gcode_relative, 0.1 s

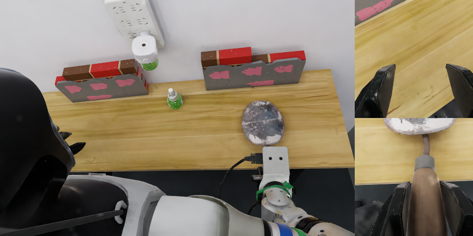R 174 -260 50, 67 3 -74, 5 -100 0, 31. L 216 252 94, 66 -34 -67, -46 -89 0, 55. Camera -17 -189 717, 43 22 -88, 11 -97 -20

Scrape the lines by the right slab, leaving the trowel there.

T1 G91 G1 X18.2 Y0.7 Z0.4 A0.0 B0.0 C0.0 S0.0
T2 G91 G1 X0.0 Y0.0 Z0.0 A0.0 B0.0 C0.0 S55.9
